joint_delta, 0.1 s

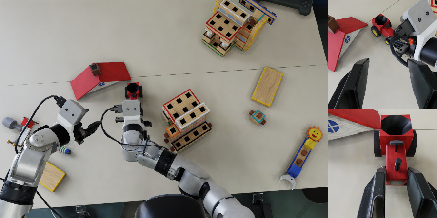R joints -58 13 48 41 58 13 -63, 382 81 45, 86 -1 -51, -1 -100 1, 22. L joints -36 92 -16 -12 -76 45 -31, 316 183 173, 55 -55 -63, -70 -72 2, 44. Camera 69 12 950, 31 -2 -95, -8 -100 0

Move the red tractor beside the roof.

R503510500526493477513487 L500500500500500500500501
